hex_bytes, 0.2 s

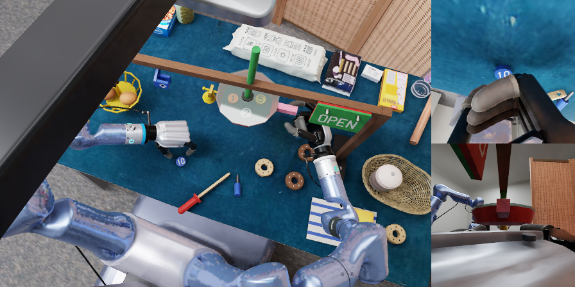R 204 857 397, -84 -49 21, 25 -1 97, 46, tips -23 73 136, -29 137 135, -29 83 76, -47 87 73, -63 88 64. L -115 1030 345, 9 88 -46, 98 0 19, 43, tips 33 78 135, 38 140 133, 36 85 76, 53 87 71, 70 91 66. Camera 1083, 0 94 35, 100 0 0

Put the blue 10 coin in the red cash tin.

8118108038008008009068008008008008008008008008008008008008008008008008008008008008007CD800800800800800800800800800800800800800800800
